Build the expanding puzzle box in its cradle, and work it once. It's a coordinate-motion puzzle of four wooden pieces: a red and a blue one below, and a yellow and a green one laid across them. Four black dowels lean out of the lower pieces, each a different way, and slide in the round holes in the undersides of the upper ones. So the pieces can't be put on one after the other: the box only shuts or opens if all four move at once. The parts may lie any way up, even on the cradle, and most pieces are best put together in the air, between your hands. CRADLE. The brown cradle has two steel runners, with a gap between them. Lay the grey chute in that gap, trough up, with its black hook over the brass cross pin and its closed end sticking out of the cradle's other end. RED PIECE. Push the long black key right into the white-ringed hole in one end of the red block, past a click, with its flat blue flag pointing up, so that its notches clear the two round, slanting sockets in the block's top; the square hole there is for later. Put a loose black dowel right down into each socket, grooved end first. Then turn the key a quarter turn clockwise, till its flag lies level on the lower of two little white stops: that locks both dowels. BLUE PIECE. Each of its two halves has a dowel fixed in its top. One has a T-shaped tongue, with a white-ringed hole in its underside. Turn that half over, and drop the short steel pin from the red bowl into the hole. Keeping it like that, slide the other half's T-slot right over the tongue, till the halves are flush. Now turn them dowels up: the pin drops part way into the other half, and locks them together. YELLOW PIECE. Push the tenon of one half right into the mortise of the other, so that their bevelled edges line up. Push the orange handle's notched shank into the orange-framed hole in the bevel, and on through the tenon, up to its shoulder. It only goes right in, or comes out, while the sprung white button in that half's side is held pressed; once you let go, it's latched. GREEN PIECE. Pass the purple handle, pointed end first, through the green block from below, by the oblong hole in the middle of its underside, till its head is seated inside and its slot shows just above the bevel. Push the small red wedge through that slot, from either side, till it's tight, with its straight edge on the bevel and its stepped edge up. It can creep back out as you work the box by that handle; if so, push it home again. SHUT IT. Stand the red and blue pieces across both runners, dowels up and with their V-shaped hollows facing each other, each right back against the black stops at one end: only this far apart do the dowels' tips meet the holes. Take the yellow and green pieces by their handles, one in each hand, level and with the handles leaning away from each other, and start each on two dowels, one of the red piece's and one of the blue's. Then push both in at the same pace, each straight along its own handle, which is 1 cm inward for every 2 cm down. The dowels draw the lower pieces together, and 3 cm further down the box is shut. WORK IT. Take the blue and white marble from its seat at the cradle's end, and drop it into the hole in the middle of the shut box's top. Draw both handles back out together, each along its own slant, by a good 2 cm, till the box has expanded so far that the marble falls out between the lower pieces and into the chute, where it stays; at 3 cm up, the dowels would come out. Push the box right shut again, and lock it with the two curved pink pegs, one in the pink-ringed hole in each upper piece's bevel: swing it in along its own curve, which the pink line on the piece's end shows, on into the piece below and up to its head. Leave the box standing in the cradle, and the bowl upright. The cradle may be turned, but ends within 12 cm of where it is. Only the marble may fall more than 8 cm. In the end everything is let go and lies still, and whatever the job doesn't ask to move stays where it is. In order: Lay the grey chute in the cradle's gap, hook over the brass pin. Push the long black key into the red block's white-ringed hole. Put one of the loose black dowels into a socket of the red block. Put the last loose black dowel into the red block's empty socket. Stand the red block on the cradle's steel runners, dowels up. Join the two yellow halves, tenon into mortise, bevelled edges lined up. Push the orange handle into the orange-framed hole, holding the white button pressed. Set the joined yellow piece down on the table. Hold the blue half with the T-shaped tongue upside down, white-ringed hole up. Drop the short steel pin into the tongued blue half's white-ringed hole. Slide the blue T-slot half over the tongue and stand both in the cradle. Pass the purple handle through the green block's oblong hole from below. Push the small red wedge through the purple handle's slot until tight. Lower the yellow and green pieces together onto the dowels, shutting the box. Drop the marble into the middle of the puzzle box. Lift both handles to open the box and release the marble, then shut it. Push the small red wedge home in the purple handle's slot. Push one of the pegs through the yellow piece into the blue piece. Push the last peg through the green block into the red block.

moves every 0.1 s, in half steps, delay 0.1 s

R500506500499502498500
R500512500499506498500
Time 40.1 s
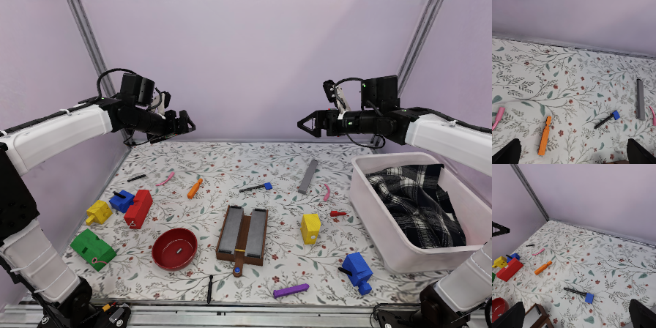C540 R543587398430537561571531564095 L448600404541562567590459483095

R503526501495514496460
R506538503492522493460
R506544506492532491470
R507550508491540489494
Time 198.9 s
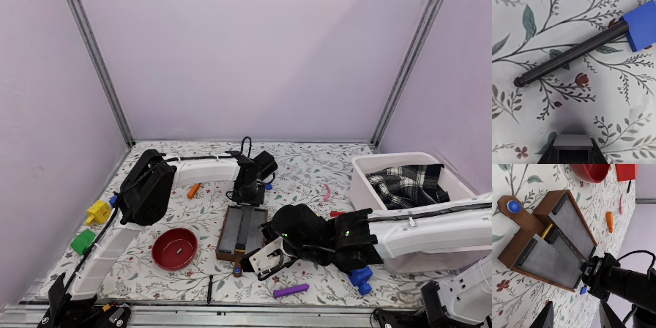C540 R508632333449565557455424547042 L501660383508593535599497485029

L494494494506500499490
L494494494506500499490
L494494494506500499490
L494494494
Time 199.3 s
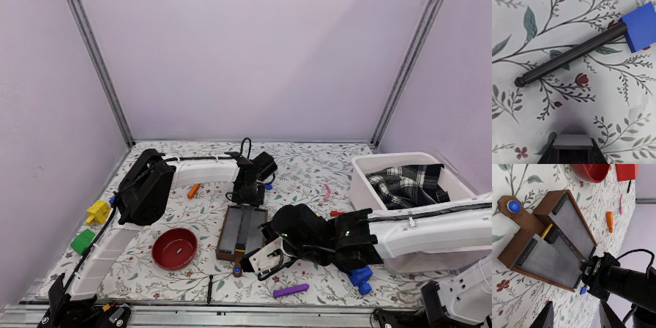C540 R508632333449565557455424547042 L501660383508593537599497485029

L494494494
L494494494
L494494494
L494494494
L494494494
L494494494
L494494494
L494494494
L494494494
L494494494
L494494494
L493494492
L493494492
L492492491504500500490
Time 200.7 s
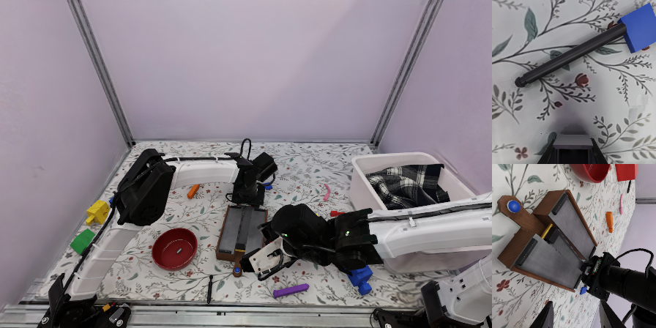C540 R508632333449565557455424547042 L501660383508592538599497485029

L494492490
L493492488
L493492488
L492492486
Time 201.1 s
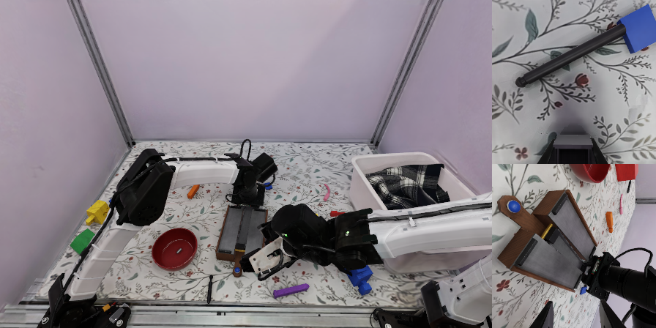C540 R508632333449565557455424547042 L501661383508592539599497485029

L491492484
L493492483
L492492482
L492492482
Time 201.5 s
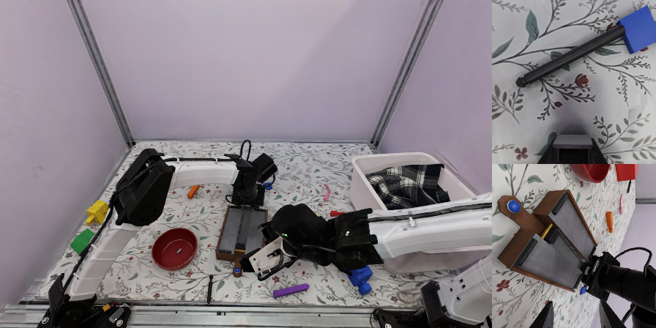C540 R508632333449565557455424547042 L501660383509591540599497485029

L491492480
L491492480
L491492480
L491494480
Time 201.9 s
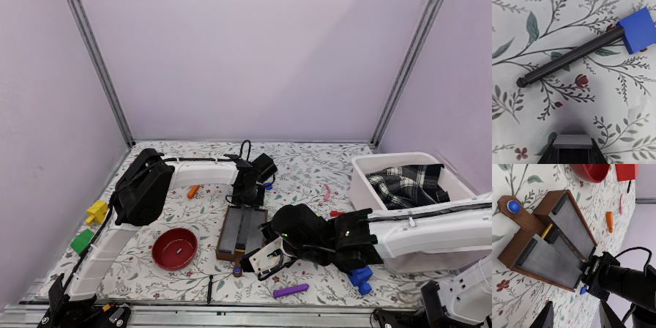C540 R508632333449565557455424547042 L501660383509591540599497485029

L491494480
L493492479
L493492479
L491494480
L491494480
L493494479
L491494480
L489494481
L488494484496498500490
L488494486
L488494486494498501490
L489494488492498502490
L490496487489498501490
L493494488488500502490
L496494489487500501490
L496494489487500501490
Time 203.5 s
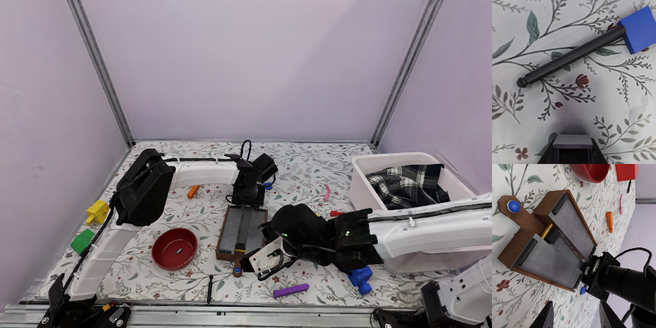C540 R508632333449565557455424547042 L501661383508591540599498485029

L496494489487500498490
L496494489489500497490
L496494489489500497490
L496494489489500497490
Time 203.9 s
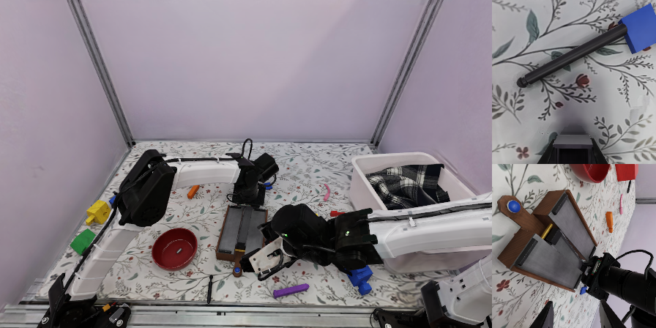C540 R508632333449565557455424547042 L501660383506592539599500485029

L496494489491500496490
L496494489491500496490
L496494489491500496490
L496494489491500496490
L496494489491500496490
L496494489491500496490
L496494489491500496490
L496494489491500496490
L496494489491500496490
L497494490491500496514
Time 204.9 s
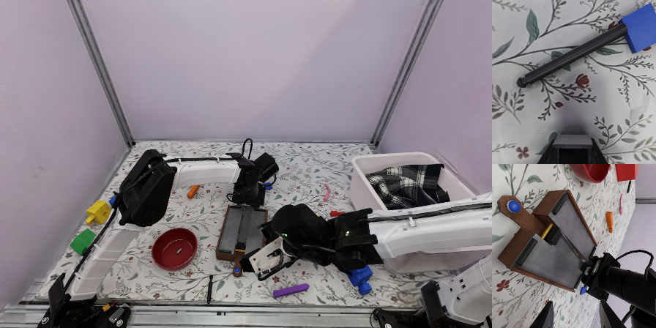C540 R508632333449565557455424547042 L501660383506592539599499485029

L497494490492500498508
L497494490492500498508
L501492493
L504490495
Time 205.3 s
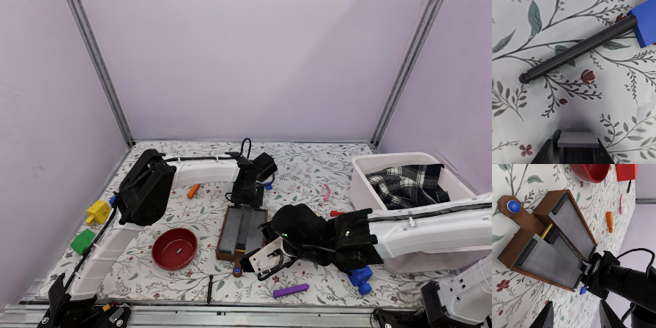C540 R508632333449565557455424547042 L500661383506593536599499485037

L506490494
L506490494
L506490494
L506490494
L506490494
L506490494
L506490494
L506490494
L506490494
L505490497
L505490497
L505490497
L505490497
L505490497
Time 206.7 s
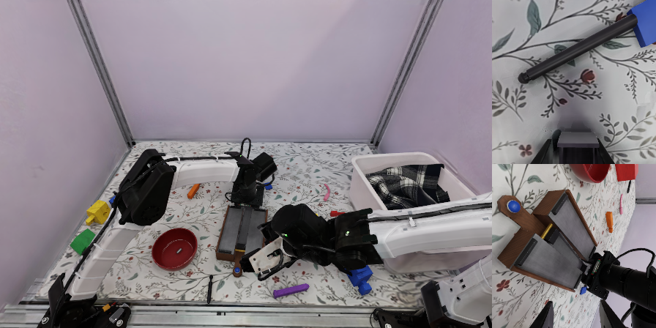C540 R508632333449565557455424547042 L500661383506593535599499485037

L505490497
L505490497
L505490497
L505490497
L503490498
L504490500
L504492500
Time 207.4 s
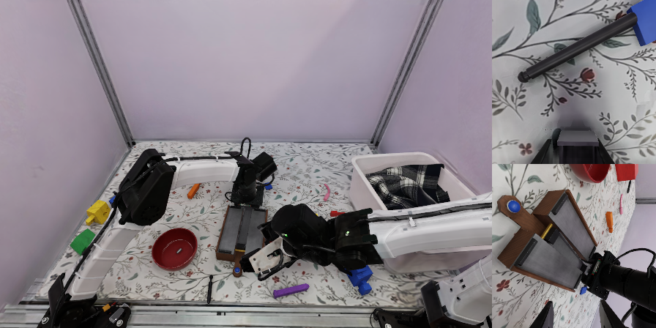C540 R508632333449565557455424547042 L500661382506594534599499485037

L504492500
L504492500
L504492500
L504492500
L503492501
L503492501
L503492501
L503492501499500498500
L502494503496500500500
L502494503494500501500
L501500506493500504500
L496514509492500507500
L491528508491498509500
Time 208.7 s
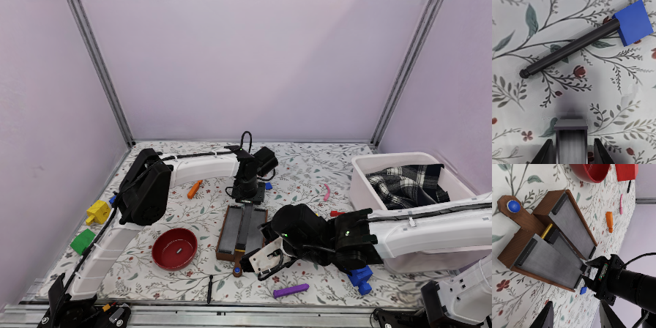C540 R508632333449565557455424547042 L501657382508595532599497484037

L486534508491498509500
L488528507495498507500
L491522509
L494518510
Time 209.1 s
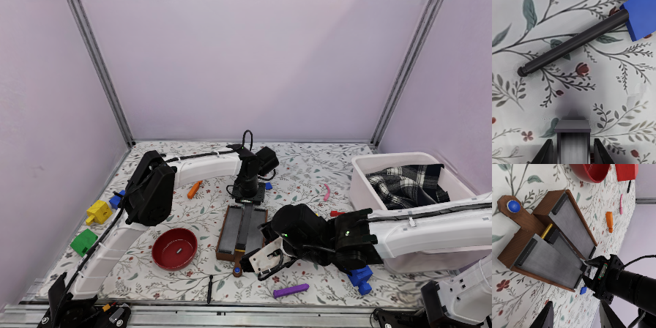C540 R508632333449565557455424547042 L501658381505596527599499485037

L498518513
L498518513
L499518514
L499520514
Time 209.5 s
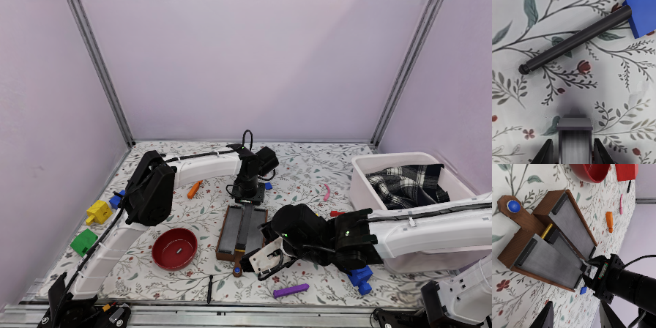C540 R508632333449565557455424547042 L500658381505596526599499485037

L499520514
L499520514
L498520513
L499520514
L499520514
L499520514
L498520513
L496520514
L498520513
L498522513
L498520513
L496520514
L496520514
L498520513
L498520513
L496520514
L496520514
L498522513
L497522515
L497522515
L499522519
L498524522
L499526523
L497528523
L496528521
L497528520
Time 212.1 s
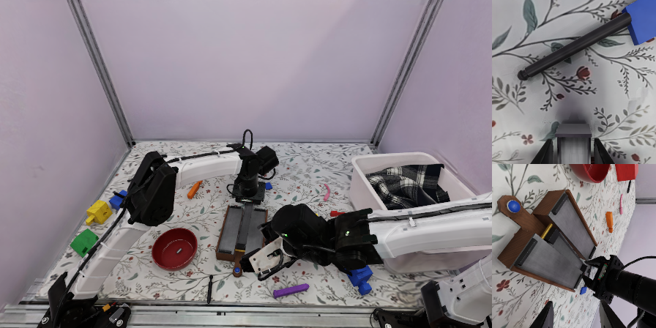C540 R508632333449565557455424547042 L501658382505596527599499485037

L499528519
L499528519
L498526517
L497524515
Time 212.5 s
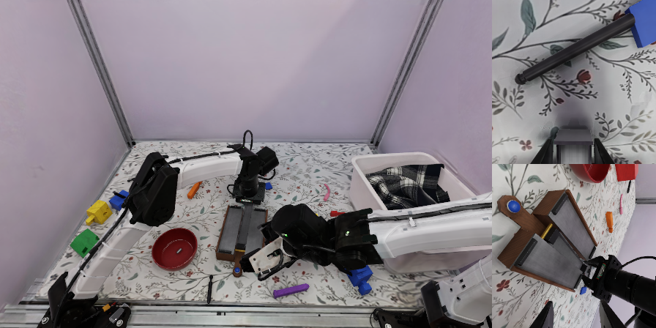C540 R508632333449565557455424547042 L501659383505596526599499485037

L498522517
L498522517
L497522515
L497522515
L497522515
L497522515
L497522515
L497522515
L497522515
L499520514
L501514513
L500508509
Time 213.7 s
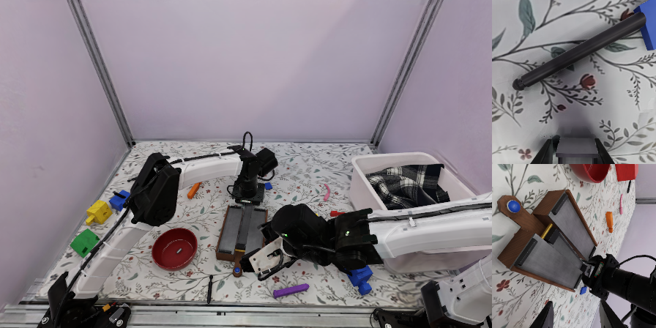C540 R508632333449565557455424547042 L500661384504596526599499485037

L499508507
L499510507
L498508505
L498508505
L498508505
L498508505
L498508505
L498508505
L498508505
L498508505
L498508505
L498508505
L498508505
L498508505
L497508504
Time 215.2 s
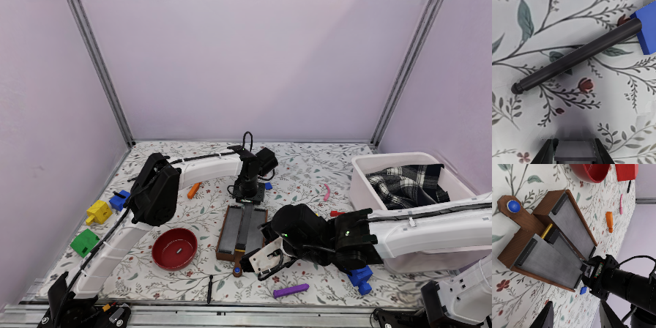C540 R508632333449565557455424547042 L501661385505596527599499485037

L498508501
L497508502
L497508502
L497506502499500503463
L496502500499500503463
L495504498499500503472
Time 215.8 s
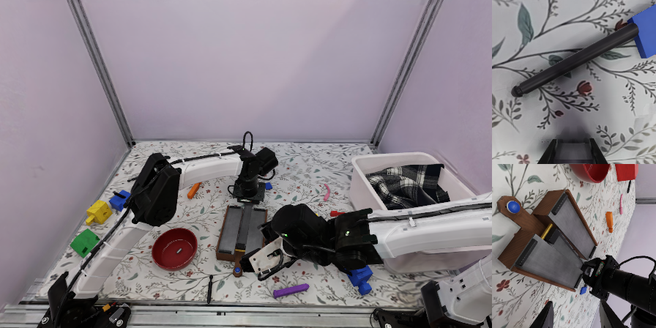C540 R508632333449565557455424547042 L501661385505596528599499485029

L496502497499500503472
L495504496499500503472
L495502496
L495502496
L495502496
L495504496
L496502497
L495504496
L495504496
L496502497
L495502496
L496502497
L495504496
L496502497
L496502497
L495504496
L495504496
L496502497
L495504496
L495502496
L496504497
L496502497
L495502496
L495504496
L495502496
L495502496
L496500493
L499498489
L499496489
L499494489
L498494488
L498494485
L497494483
L496494484
L495494482
L494494481
L494494481
L493494479
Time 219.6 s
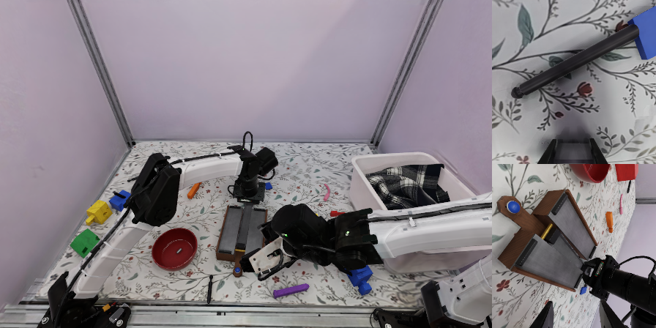C540 R508632333449565557455424547042 L501661385505596528599499485029

L494494476
L493494474
L493494474
L492494473
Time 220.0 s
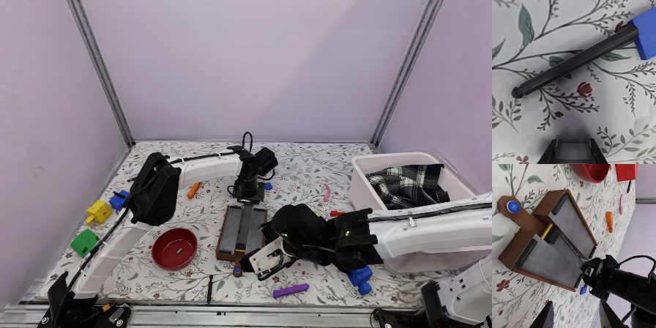C540 R508632333449565557455424547042 L501661385506596528599498485029

L492494473496500505490
L492494470496502505490
L492494470496502505490
L491494471497502506490
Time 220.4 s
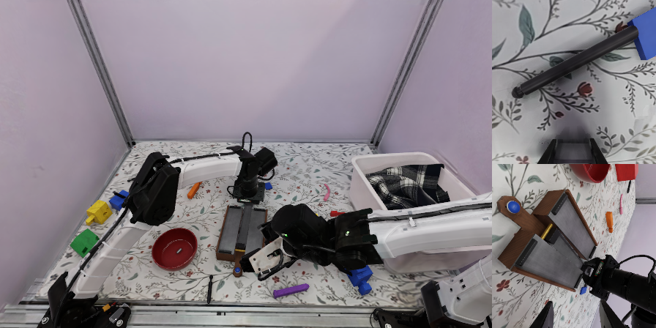C540 R508632333449565557455424547042 L501661385506596529599498485029

L492494470497502506490
L492496470497502506490
L491494471497502506490
L491494471497502506490
